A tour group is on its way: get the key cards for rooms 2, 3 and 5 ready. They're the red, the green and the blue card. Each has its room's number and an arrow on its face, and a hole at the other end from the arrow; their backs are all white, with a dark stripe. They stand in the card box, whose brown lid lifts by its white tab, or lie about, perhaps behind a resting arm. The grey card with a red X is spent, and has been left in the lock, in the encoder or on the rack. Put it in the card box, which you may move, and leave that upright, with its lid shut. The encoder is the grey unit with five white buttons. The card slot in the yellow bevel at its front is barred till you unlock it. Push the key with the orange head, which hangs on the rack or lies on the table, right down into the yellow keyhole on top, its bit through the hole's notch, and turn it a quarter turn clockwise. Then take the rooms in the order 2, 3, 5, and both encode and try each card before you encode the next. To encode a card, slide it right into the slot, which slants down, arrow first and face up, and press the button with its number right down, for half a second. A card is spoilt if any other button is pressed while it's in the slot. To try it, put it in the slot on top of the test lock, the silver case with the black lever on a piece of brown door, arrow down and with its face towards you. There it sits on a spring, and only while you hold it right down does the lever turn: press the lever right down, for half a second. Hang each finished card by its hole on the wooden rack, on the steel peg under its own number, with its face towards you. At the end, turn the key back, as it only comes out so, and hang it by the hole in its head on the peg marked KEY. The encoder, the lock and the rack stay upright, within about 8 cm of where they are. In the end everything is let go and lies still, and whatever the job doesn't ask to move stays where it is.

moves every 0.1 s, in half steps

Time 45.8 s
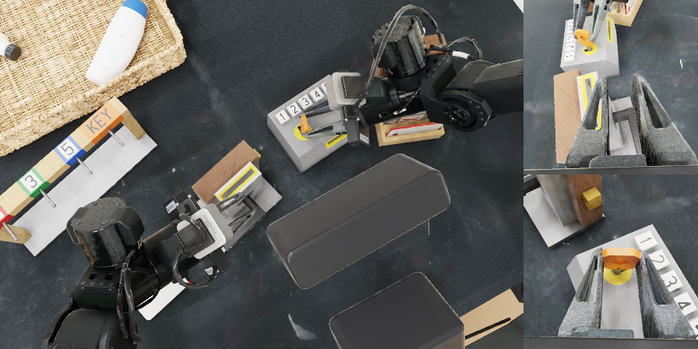C578 R511683308414550488487501599030 L491662275573539556554516418023

R501498498502516501490
R501498498502524501490
R501498498500532500490
R502498497500526500490
R504498497502520501490
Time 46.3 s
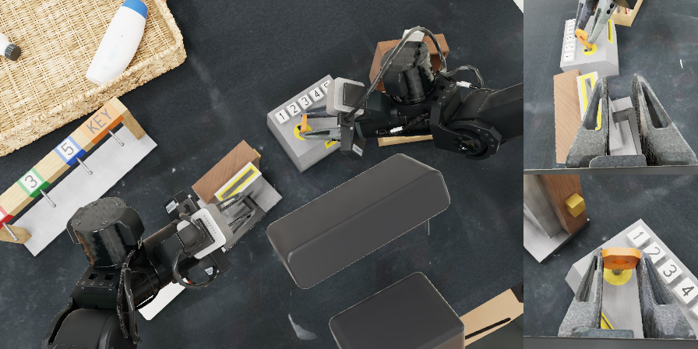C578 R511683308414550508510501600030 L491662275573539556554516418023

R503498499502518501490
R501498498500516500490
R501498498500516500490
R501500498500516500490
R502500497500516500490
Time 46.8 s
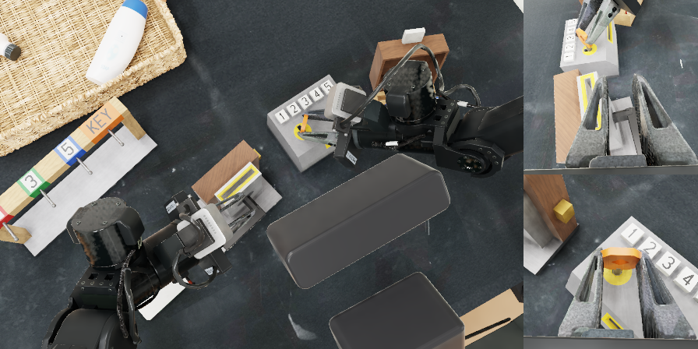C578 R511683309416550522526500597030 L491662275573539556554516418023

R502500497500516500490
R502500497500516500490
R502502497498516499490
R502502497498516499490
R502502497498516499490
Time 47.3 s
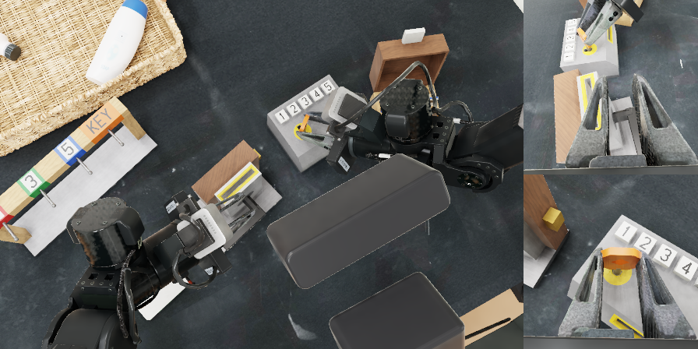C578 R511683309421550536541501591030 L491662275573539556554516418023

R502502497498516499490
R502502497500516500490
R502502497500514500490
R502502497498514499490
R500502496498516499490
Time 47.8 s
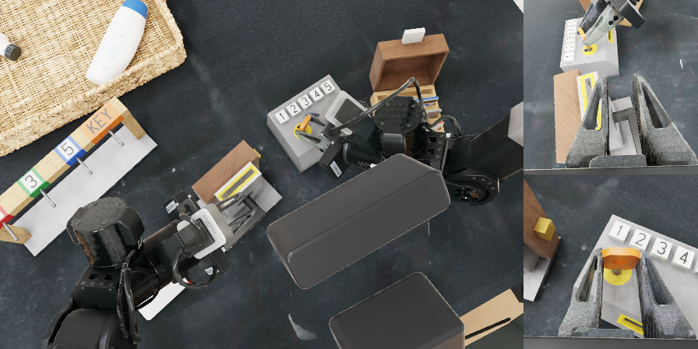C578 R511683309427549548555501583030 L491662275573539556554516418023

R500502496498516499490
R500500496498516499490
R500500496498514499490
R500500496500514500490
R500500496500514500490
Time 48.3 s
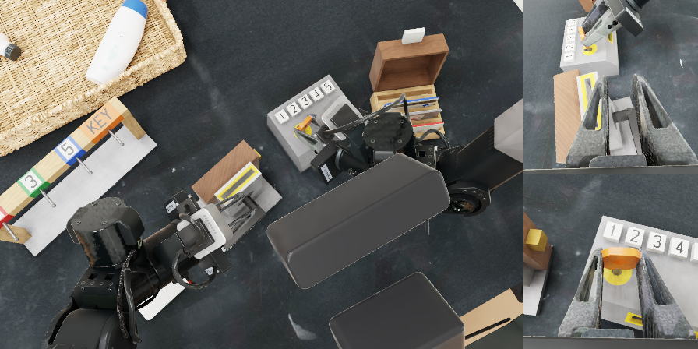C578 R511683309436549559568501573030 L491662275573539556554516418023

R500500496498514499490
R500502496498514499490
R500502496498514499490
R500502496498516499490
R500502496499514497490
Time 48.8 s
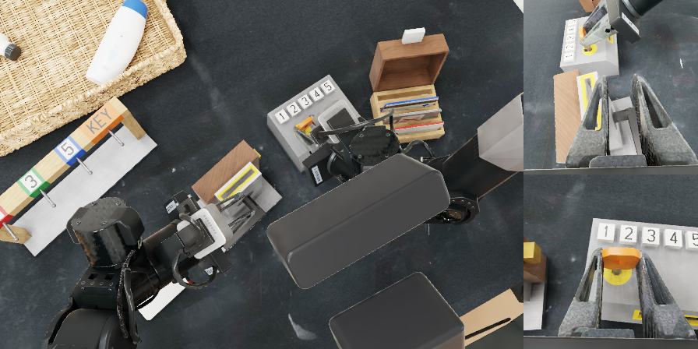C578 R512683309446549569579502561030 L491662275573539556554516418023

R498502495499514497490
R500502496498522499490
R498502495498528499490
R498502495499516497490
R498502495
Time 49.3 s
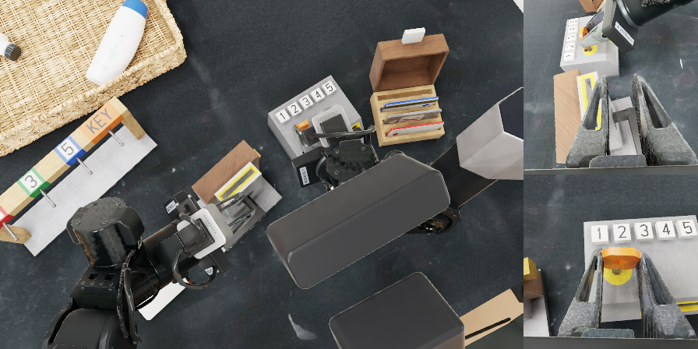C578 R512683309461549577589501545030 L491662275573539556554516418023

R497502496
R497502496
R497502496
R497502496
R499500497498498499514
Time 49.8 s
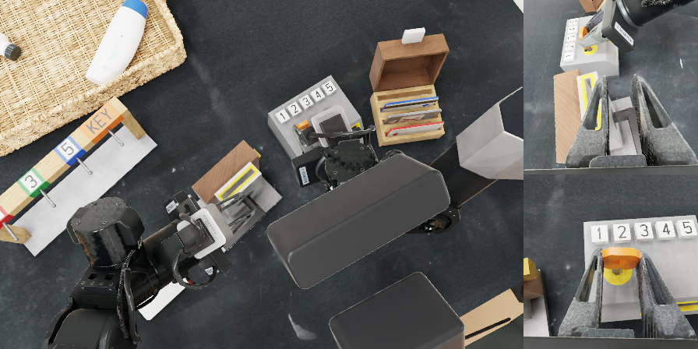C578 R512683309461550577589501545030 L491662275573539556554516418023

R499502497498498499510
R501500498500498500507
R498488503
R497488505
R500490504
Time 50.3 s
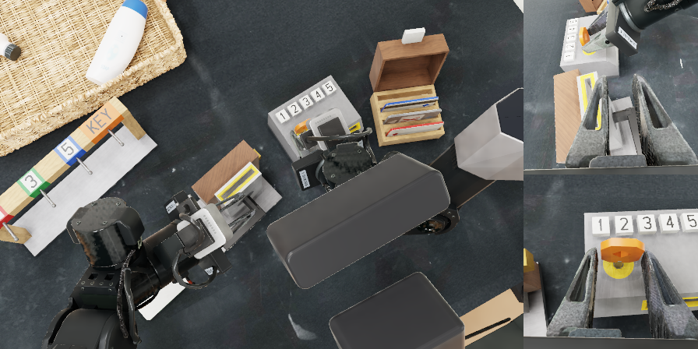C578 R512685308461551576589500546039 L491662275573539556554516418023

R504488497
R506486490
R512480475
R518476464
R518482476497492496500
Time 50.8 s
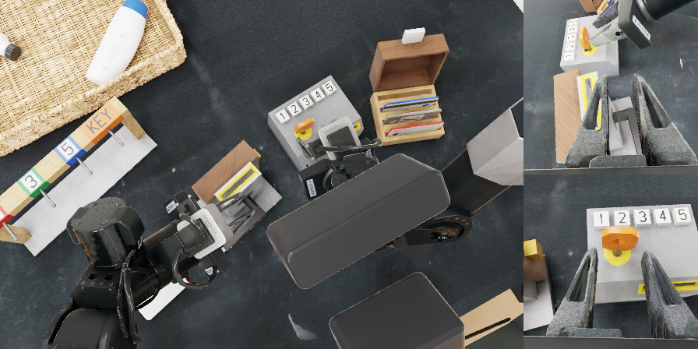C578 R514681304460551576588500547039 L491662275573539556554516418023

R519490490496486491500
R531488501494480485500
R542484503493476480500
R549482511491478479500
R549484516490478481500
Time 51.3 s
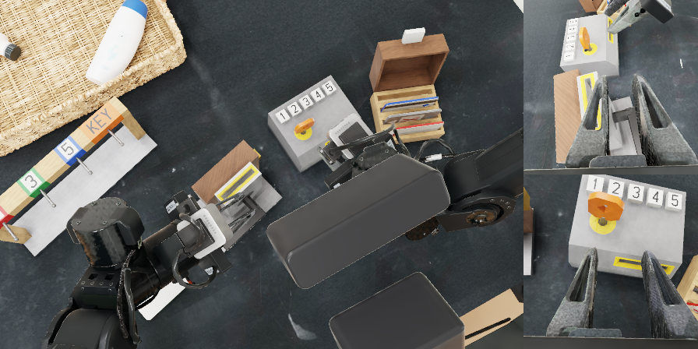C578 R522681302455564563575489565039 L491662275573539556554516418023

R545488523490478481476
R544494524491478479476
R541498525492478482487
R541500525490476481500
R541502525490476481500
